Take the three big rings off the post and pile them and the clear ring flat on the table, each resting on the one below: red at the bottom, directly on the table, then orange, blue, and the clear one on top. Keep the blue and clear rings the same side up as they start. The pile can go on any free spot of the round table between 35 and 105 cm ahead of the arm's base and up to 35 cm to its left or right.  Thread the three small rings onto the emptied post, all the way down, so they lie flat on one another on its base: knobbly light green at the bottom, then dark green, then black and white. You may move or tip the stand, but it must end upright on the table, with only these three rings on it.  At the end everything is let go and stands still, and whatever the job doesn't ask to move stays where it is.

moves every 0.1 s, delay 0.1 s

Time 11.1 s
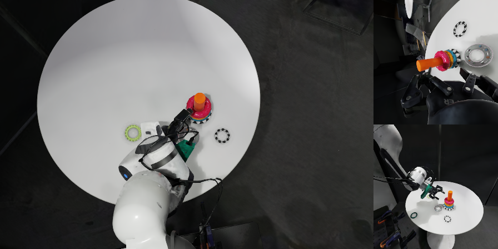C577 R497792324551559563462581455088e475661217

R499502498
R499502498
R500502498
R500501499
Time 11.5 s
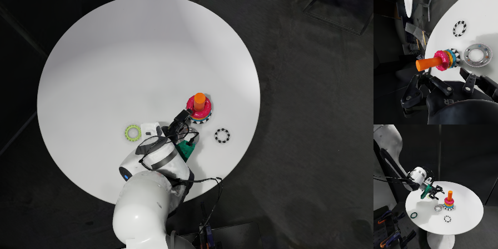C577 R496792324551559563462581455088e475661217

hold
hold
hold
R503507505500500500460
R506513508500500500460
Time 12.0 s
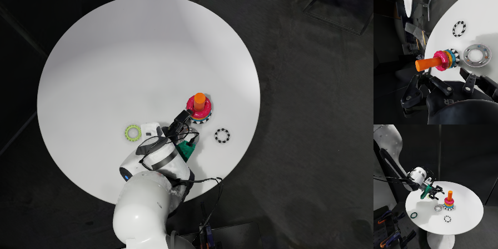C577 R496792323551559563462581454087e475661218

R507517510500500500460
R507518513500501500463
R507517515500501500472
R506515515500500500481
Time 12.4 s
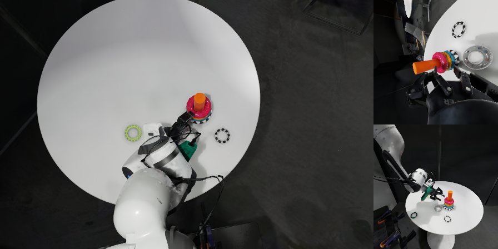C577 R498796324551559563462581454053e474663220

R504512514500500500491
R504510514
R504509513
R504509513
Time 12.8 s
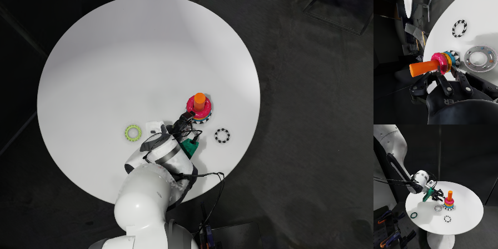C577 R500799327552559562463581454039e474666223

R504508512
R503507511
R502505509
R500504508
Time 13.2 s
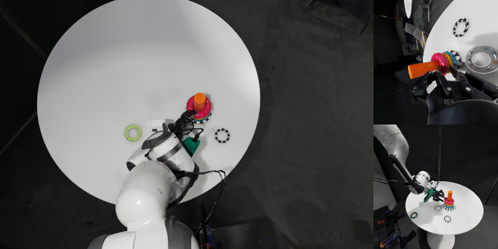C577 R501800328552559562463581454039e474667224

R500503506
R500503506
R500503506
R500503505
R499503504
